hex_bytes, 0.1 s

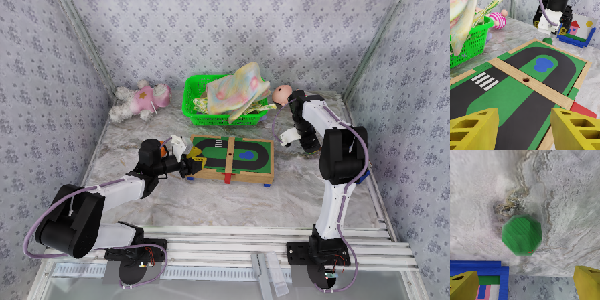R 329 788 571, 40 91 9, -20 -1 98, 69. L -89 721 461, 86 25 43, 48 -16 -86, 40. Camera 869, -1 83 56, 100 1 0

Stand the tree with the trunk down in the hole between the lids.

8007FF8047FE7F77FD41D80080080080080080092F
